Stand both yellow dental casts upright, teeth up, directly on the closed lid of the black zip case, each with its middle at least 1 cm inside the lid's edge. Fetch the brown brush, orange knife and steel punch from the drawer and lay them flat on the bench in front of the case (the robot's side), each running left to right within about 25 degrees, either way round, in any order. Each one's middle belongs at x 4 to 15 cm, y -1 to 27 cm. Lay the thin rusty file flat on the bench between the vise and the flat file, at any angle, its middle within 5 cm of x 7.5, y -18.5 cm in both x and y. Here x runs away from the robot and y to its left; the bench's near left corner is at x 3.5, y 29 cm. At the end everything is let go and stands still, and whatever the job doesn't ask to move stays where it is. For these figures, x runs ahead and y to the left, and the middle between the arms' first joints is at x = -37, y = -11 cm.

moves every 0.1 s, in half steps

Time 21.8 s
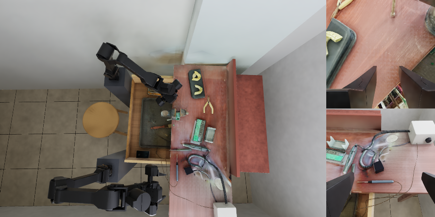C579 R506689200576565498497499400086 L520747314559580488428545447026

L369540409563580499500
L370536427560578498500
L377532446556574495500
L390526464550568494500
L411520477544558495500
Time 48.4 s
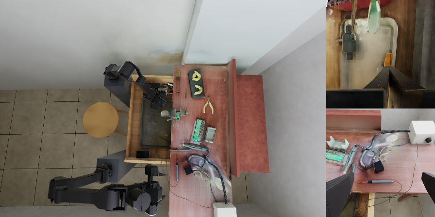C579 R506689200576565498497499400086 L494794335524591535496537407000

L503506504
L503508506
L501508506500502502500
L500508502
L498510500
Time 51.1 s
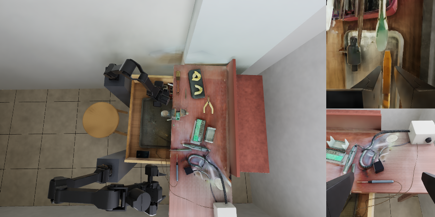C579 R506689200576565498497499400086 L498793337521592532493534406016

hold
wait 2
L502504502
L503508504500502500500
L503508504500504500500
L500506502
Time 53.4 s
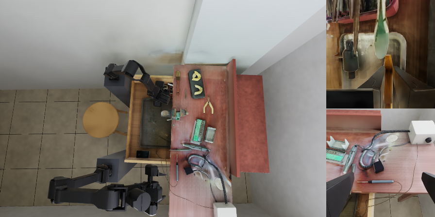C579 R506689200576565498497499400086 L499797338522592532491534407007

L500502500500500500493
hold
L484468489
L468434477
L482424481500516500494
L505432493500532502494
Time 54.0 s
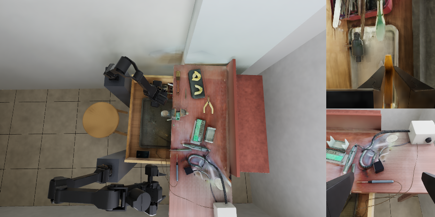C579 R506689200576565498497499400086 L496786335524592530485534407007

L520436501500542502494
L521438503502542502494
L521442506502542502494
L524444508502542502494
L528444511500542500494
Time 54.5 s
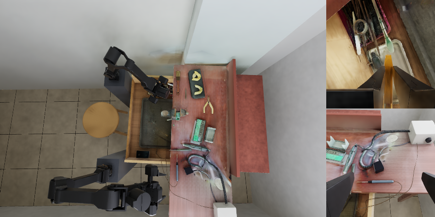C579 R506689200576565498497499400086 L502771337531593521452535419007

L531444513502542500494
L534444519502542500494
L536446520502542502494
L539450524502540502494
L541450525502542500494
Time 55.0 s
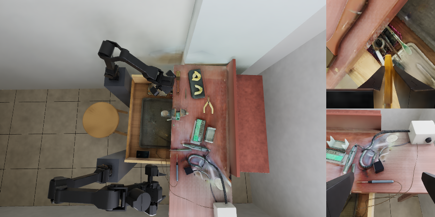C579 R506689200576565498497499400086 L509759341535593511428534439007

L544452529502542500494
L546452531502542502494
L548454532502542502494
L551456536502542502494
L532476523500526500494
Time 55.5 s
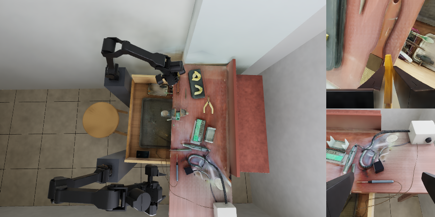C579 R506689200576565498497499400086 L522747350536593498410534472007

L512492508500508500494
hold
hold
hold
hold
L511502496500506500494
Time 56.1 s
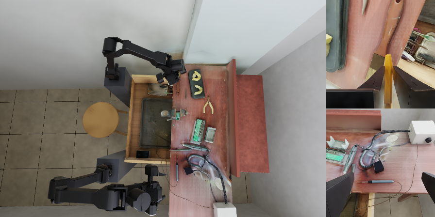C579 R506689200576565498497499400086 L523747350536593497410534473007

L538508487498520500494
L567518478496534499494
L583524474495542497494
L575528477495540497494
L552520483497528496494
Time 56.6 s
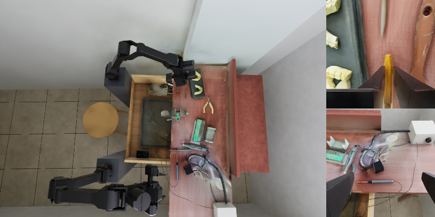C579 R506689200576565498497499400086 L538752345534593484406534498007

L521510492498512498494
L506502497
hold
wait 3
L498504500
L500506500
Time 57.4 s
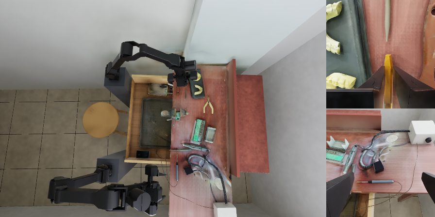C579 R506689200576565498497499400086 L540754344534592482406535501007

L498510500
L500510500
L500510500
L500510500
L498508500
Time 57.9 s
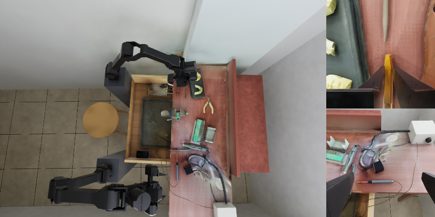C579 R506689200576565498497499400086 L540756344534592482406535501007

L498508500
L498510500
L498512498
L500500500
L500500500
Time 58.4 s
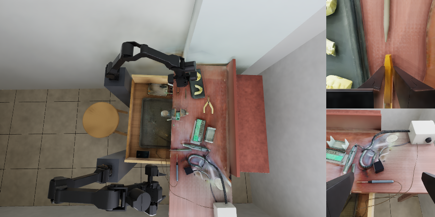C579 R506689200576565498497499400086 L541756344535592482406535501007

L500504498
hold
hold
L498502502500500498514
L498500500500500498512
L494468503500500500511
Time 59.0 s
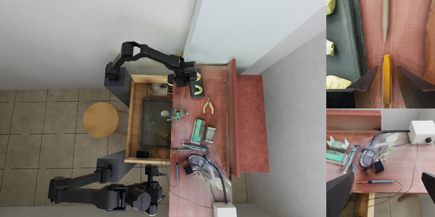C579 R506689200576565498497499400086 L540756344535592482406535501019

L492434503
L466410506500500498540
L438408506500500498540
L424410507500500500540
L424410507500500500532
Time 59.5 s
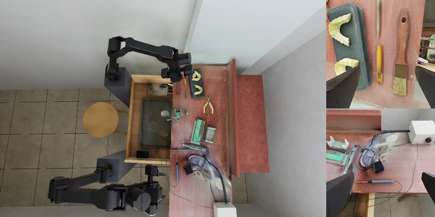C579 R506689200576565498497499400086 L528735346535592482406535500075

L454444504500500500518
L484482501
hold
hold
hold
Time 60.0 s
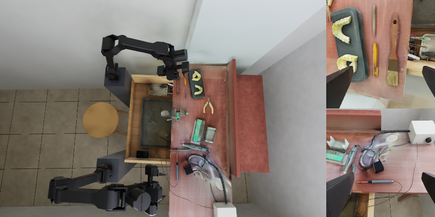C579 R506689200576565498497499400086 L524730346535592482406535500085

R500498500500500500460
R500496500500500500460
R500496500500500500460
R500498500500500500469
R500500500500500500491
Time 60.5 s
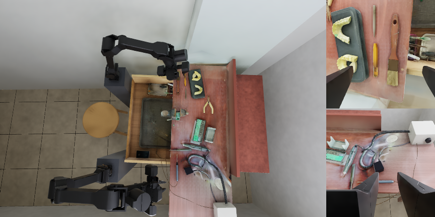C579 R506689200576565498497499400020 L524730346535592482406535500085

hold
hold
hold
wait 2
R508516509501500506500
R524562534505504517500
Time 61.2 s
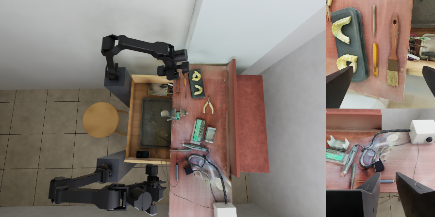C579 R507691201574567498497500400019 L524730346534592482406535500085

R534620571507506531500
R529670600503510544500
R510694616494514548500
R483692616485512541500
R463672604479510532500
